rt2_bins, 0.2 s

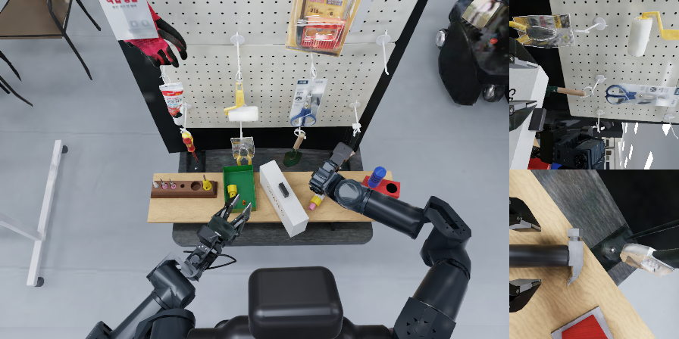R 510 -181 194, 29 -22 -93, -62 -79 0, 56. L 397 100 326, 81 -58 2, -58 -81 0, 37. Camera 15 48 1322, 44 1 -90, -1 -100 -2

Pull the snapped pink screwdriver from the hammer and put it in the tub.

0 131 126 122 128 127 128 122 127 128 125 129 129 128 168
